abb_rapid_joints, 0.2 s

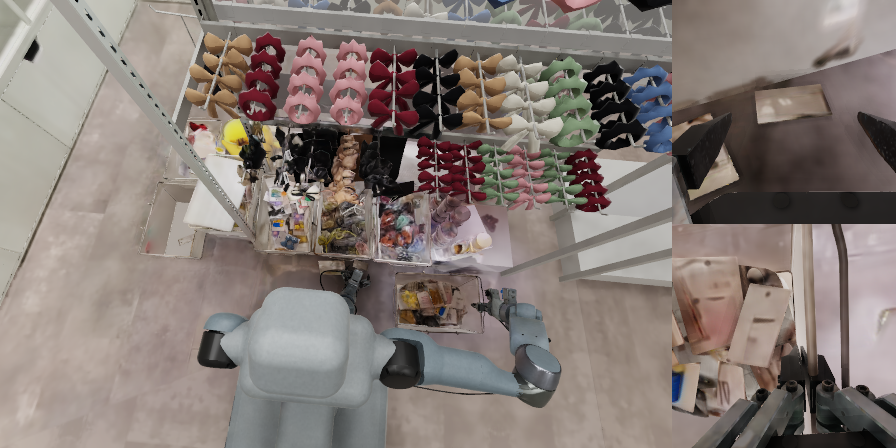R joints -91 7 7 61 72 -20 -39, 219 -661 21, 20 19 -96, 3 -98 -19, 3. L joints 64 -90 31 -67 -25 8 -40, 351 -156 -77, 72 -23 -66, -31 -95 0, 99. Camera 35 -46 1412, 34 1 -94, 9 -100 2
T_ROB_R: MoveAbsJ [-90.6,7.2,7.4,60.6,72.1,-20.2,-39.3], vmax, fine, tool0;
T_ROB_R: g_MoveTo 3.3;
T_ROB_L: MoveAbsJ [63.8,-90.4,30.6,-66.7,-25.0,7.8,-39.9], vmax, fine, tool0;
T_ROB_L: g_MoveTo 99.3;

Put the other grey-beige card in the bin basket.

T_ROB_R: g_MoveTo 0.0;
T_ROB_L: MoveAbsJ [63.3,-90.7,30.7,-65.6,-25.3,7.2,-39.5], vmax, fine, tool0;
T_ROB_L: g_MoveTo 100.4;
